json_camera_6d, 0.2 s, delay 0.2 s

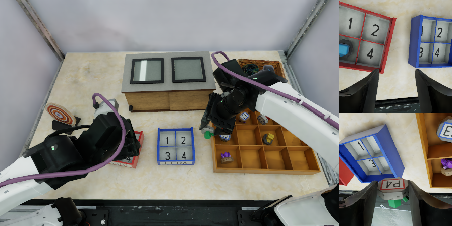R 130 50 634, -21 32 92, 90 44 5, 43. L -125 96 587, 17 -17 97, 96 -20 -21, 53. Camera 709, -2 -50 -87
{"right": {"position": [0.130, 0.050, 0.634], "rotation": [0.386, -0.842, 0.377, 0.898, 0.436, 0.054], "gripper": 0.043}, "left": {"position": [-0.125, 0.096, 0.587], "rotation": [-0.230, -0.965, -0.129, 0.958, -0.200, -0.206], "gripper": 0.053}}

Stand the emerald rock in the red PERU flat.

{"right": {"position": [0.046, 0.048, 0.605], "rotation": [0.555, -0.655, 0.512, 0.737, 0.673, 0.062], "gripper": 0.032}, "left": {"position": [-0.095, 0.082, 0.564], "rotation": [-0.483, -0.842, -0.239, 0.852, -0.391, -0.348], "gripper": 0.054}}
